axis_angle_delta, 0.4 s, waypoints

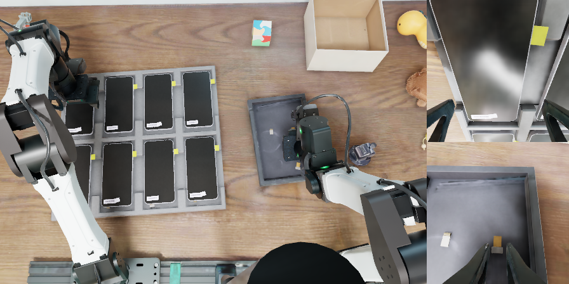R 342 -184 25, 69 7 -72, 11 -99 1, 19. L 413 378 46, -11 0 -99, 5 -100 0, 92. Camera 18 15 885, 33 1 -94, 0 -100 -2

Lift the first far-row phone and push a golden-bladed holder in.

right gripper: 2.0
left position: -0.4 0.3 -0.4; rotation: -0.69 0.63 0.37 0.9; gripper: 9.2
